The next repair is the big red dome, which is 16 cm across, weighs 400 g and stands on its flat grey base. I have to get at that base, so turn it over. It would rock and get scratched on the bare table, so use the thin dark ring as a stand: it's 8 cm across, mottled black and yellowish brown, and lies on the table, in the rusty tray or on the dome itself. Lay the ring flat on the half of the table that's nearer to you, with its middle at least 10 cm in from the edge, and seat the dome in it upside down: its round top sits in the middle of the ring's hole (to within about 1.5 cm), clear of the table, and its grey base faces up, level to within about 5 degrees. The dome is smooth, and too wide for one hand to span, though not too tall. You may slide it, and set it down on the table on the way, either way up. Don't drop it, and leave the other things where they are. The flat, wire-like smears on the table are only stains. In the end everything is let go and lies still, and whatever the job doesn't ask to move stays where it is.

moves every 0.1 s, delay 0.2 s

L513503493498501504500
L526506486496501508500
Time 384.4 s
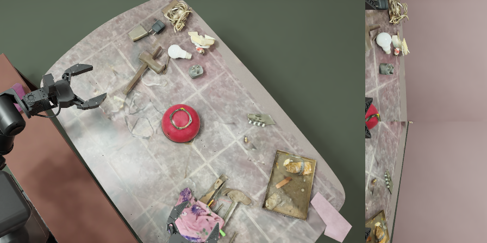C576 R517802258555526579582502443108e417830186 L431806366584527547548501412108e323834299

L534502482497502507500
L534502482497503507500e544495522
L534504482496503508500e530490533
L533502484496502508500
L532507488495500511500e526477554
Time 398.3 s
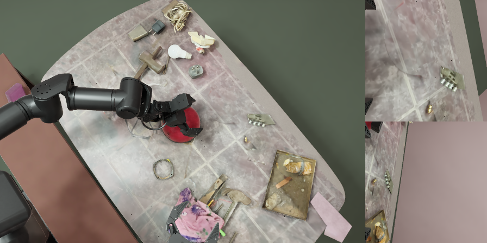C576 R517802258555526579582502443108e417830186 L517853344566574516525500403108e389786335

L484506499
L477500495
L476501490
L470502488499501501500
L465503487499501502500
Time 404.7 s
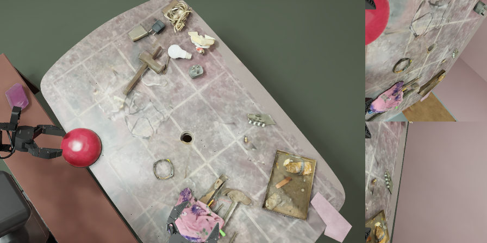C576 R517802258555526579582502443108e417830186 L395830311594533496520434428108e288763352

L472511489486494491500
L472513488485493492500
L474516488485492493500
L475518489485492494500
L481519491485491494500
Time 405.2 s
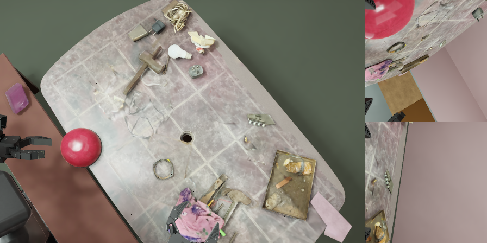C576 R517802258555526579582502443108e417830186 L382832307599513501511414450108e284779346

L487520493486490494500
L495521496486489494500
L501522499487489494500e493526471
L507520501488489494500e494523472
L507519504490490496500
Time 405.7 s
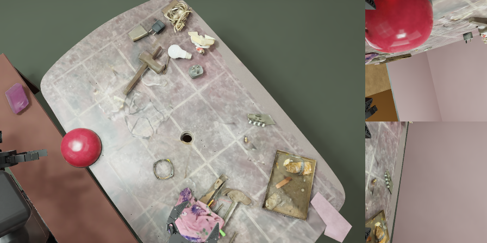C576 R517802258555526579582502443108e417830186 L375844305598502519506402479108e282795334

L508515503493492497500
L505508502497496498500
L504506501497497498500
L504509502496496499500
L504508501496496499500
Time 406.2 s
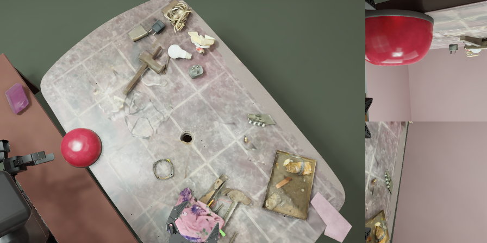C576 R517802258555526579582502443108e417830186 L378850306595501531503400491108e281804325

L504507501497497499500
L504507501497497498500
L503507501497497498500e498505489
L503507501497497499500
L502505500498498500500
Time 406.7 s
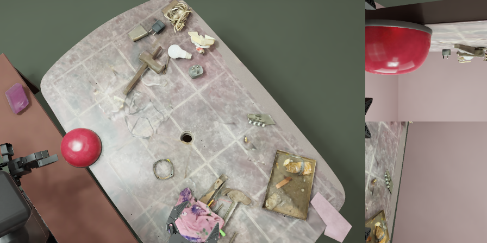C576 R517802258555526579582502443108e417830186 L380854307593500537501400498108e281807321

L501502500
hold
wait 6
L512501504
L523501509
L529498512
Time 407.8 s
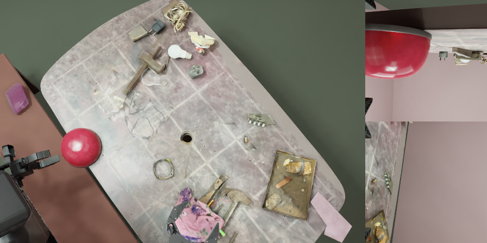C576 R517802258555526579582502443108e417830186 L381856308592501539501400500108e282808319

L529498512
L521497508
L513497505
L507498502500500499460
L503498501500500499460
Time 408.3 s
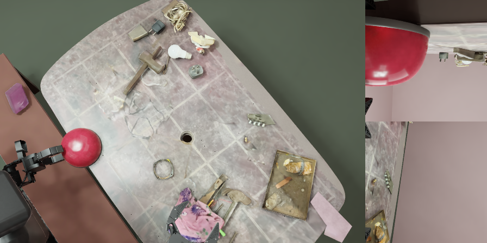C576 R517802258555526579582502443108e417830186 L392856312592501539502400500108e286811321

L501499500500500500460
L501499501500500500460
L501501501500500500460
L501501501500500500460
L500501500500500500460
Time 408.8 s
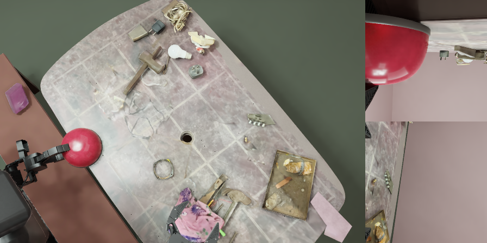C576 R517802258555526579582502443108e417830186 L393855313592500539500400500082e287812321

L501493500
L501486501499501501490
L505477502498504503490
L510468503499507504490e494478523
L514462504498508505490e495472528
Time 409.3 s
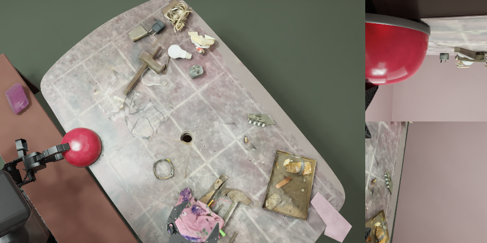C576 R517802258555526579582502443108e417830186 L394853313593506536506400502082e286808325

L514463504497509506490
L510473502498506501490
L505483501500502497490
L502492500
L502492500
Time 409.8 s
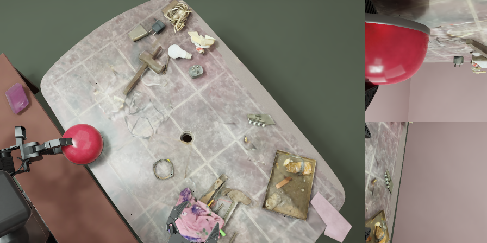C576 R517802258555526579582502443108e417830186 L398843315595516525516401504082e285798335

L503492500
L503492500
L502494500
L501496500
L501498500
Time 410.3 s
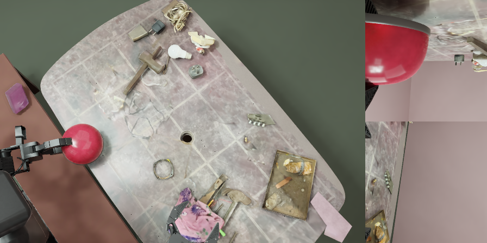C576 R517802258555526579582502443108e417830186 L398841315596515525514401504082e285798336

hold
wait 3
L503499499505504505490
L507498498511509509490
L507498498512511511490
L506499498512511511490
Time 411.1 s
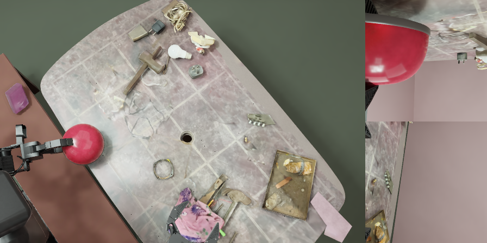C576 R517802258555526579582502443108e417830186 L400840314596518520520402495082e285795338

L507497498513511510490
L507498499513511510490
L509496500513511509490
L510496500513511508490
L511495499514511506490
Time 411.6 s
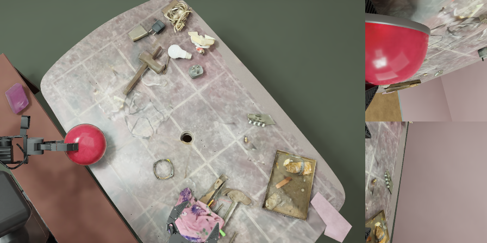C576 R517802258555526579582502443108e417830186 L404840312594532507533411470082e287785346

L511495500515511506490
L512495500515511506490
L514494500515511504490
L514494500514512503490
L514495501515512504490
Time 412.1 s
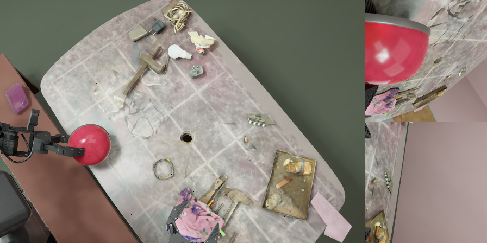C576 R517802258555526579582502443108e417830186 L410838310590544496532428438082e290775352

L516495501516511503490
L517494499515511501490
L517494499515512501490
L518494500515512501490
L520494501515511499490
